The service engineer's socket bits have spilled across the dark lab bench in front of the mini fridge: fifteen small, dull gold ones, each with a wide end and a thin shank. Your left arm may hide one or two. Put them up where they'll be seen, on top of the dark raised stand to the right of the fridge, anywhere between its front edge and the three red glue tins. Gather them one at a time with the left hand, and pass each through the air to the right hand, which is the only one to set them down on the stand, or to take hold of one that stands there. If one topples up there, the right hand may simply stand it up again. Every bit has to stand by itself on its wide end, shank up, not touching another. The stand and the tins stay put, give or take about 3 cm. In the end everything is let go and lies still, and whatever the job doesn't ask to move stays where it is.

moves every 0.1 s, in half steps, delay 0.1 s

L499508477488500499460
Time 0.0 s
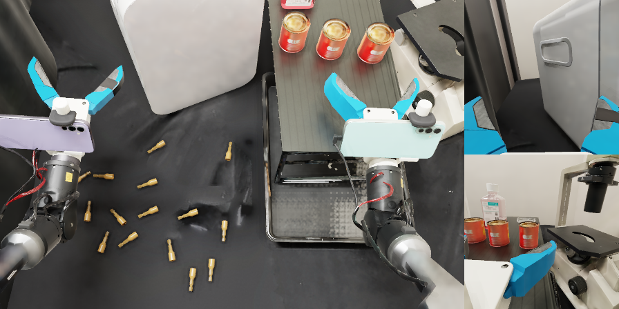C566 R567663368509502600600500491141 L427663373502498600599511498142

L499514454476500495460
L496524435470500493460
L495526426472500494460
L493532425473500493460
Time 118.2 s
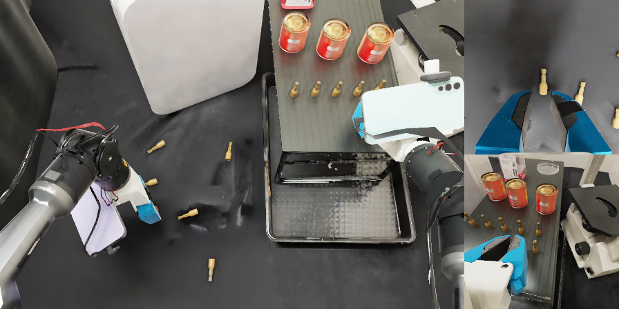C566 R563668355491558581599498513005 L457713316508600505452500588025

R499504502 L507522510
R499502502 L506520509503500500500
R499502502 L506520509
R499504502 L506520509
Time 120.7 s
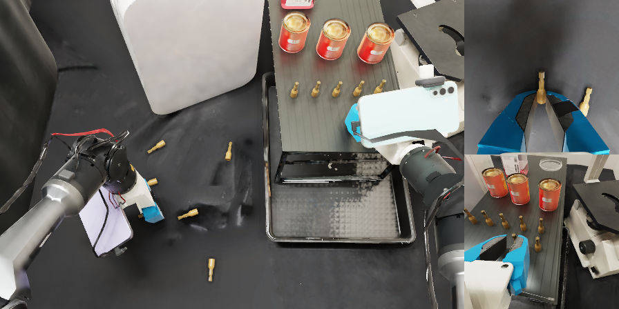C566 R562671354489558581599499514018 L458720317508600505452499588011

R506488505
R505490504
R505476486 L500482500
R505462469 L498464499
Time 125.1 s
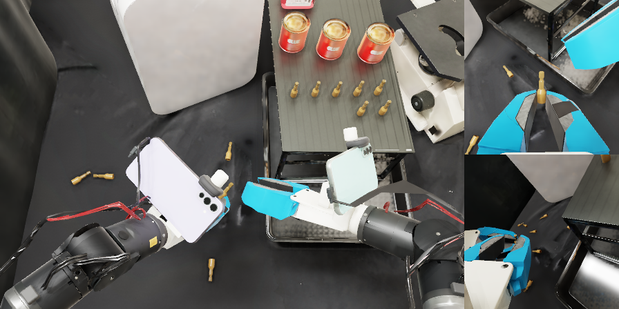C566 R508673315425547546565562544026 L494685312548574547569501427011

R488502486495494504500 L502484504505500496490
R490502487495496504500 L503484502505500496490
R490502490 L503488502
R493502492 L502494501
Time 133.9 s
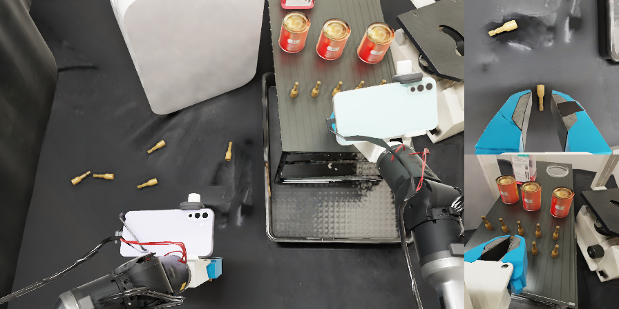C566 R553668354491557582599498513005 L488710285522595524598478497026

R497506500 L504532505486502519500
R497504500 L505526504487502518500
R497504500 L500522503489502514500
L499520502492502514500
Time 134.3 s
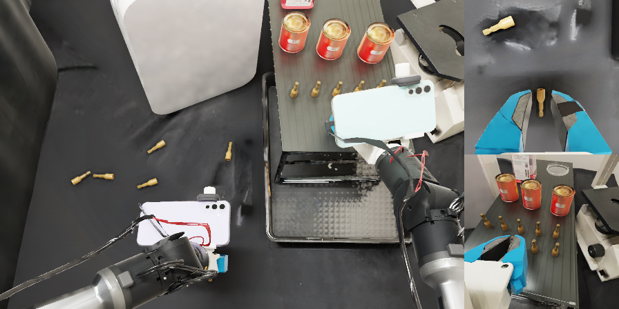C566 R553669354491557582599498513005 L489715287513598517599488498026

R497502500 L497520500492502514500
R499502502 L498522499490502513500
R499502502 L497520498492502511500
L497512498494502508500
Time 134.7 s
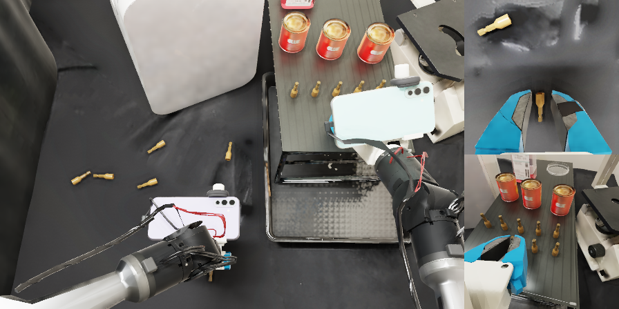C566 R552669354490557582599498513005 L490718287506599513600494499026

L497506498
L497502498
L497502498
L497504498
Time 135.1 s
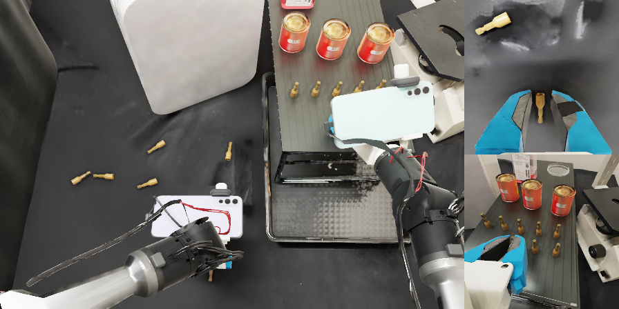C566 R552669354490556582599498513005 L489718287504599511600496499026

hold
hold
hold
hold
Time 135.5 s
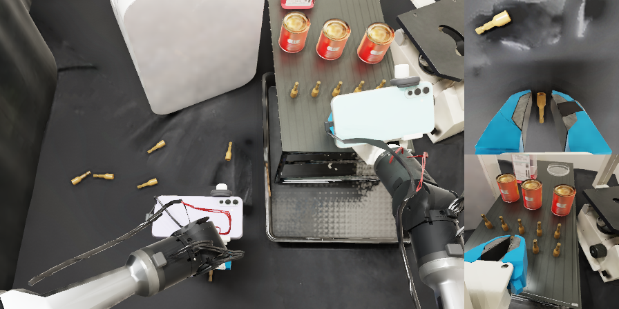C566 R552669354490556582599499513005 L489719287504599511600497498026

hold
R498502499498500499514 L502500501501500498485
R498502499498498499514 L500502503501500498485
R501500498498500499510 L500502503500500500487
L500502500500500500494
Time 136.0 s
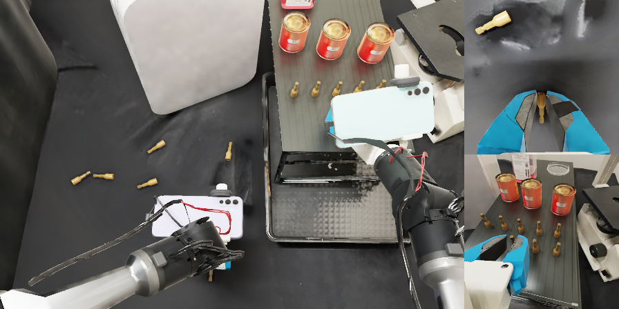C566 R552670354490557582599499513017 L489719287504599511600497498012

hold
hold
R500496500
R501480486 L500484500
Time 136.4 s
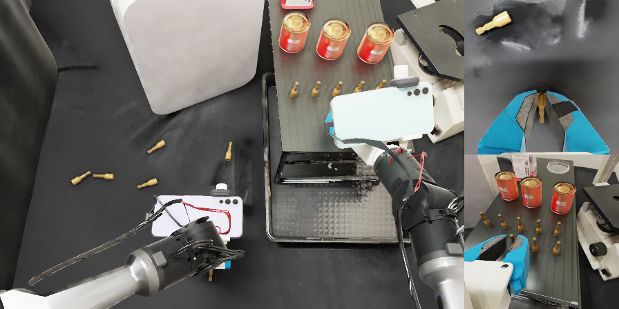C566 R552670354490557581599499513018 L489719287504599511600497498011

R504466468 L500466497
R497464453497492510500 L500444503508496489490
R490464446495484521500 L501426508515490479490
R475472447495480524509 L503414520520488473490
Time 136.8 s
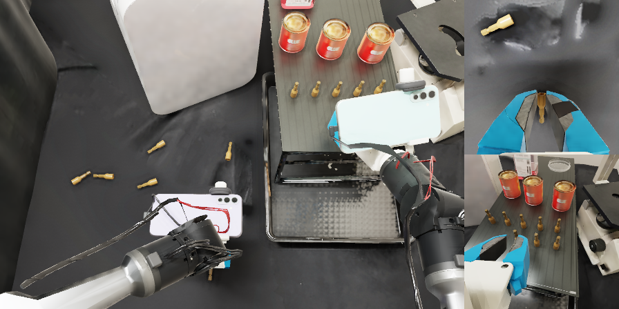C566 R553668349488559579599502514018 L489714287506599512600494499011

R458476449497480525509 L501412528521486471490
R458480459499484519500 L502426531519490477490
R460486460497486518500 L503426542521488475490
R461492461497488518500 L505424551520488473490
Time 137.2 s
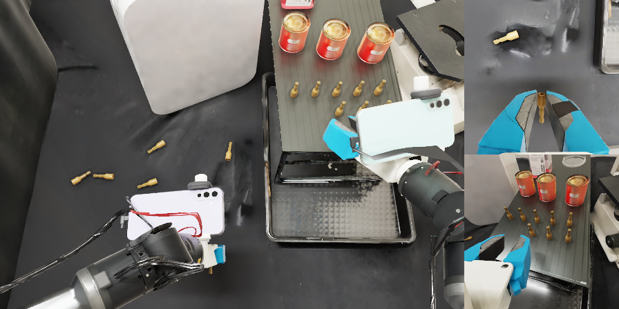C566 R548665342473560576596515523026 L489702289518596521598481504011

R461494461498488516500 L506426552519490474490
R457498461498488516500 L508424556520490473490
R454500458497488518500 L514420558523490469490
R459500462496490515500 L518428553519492471490
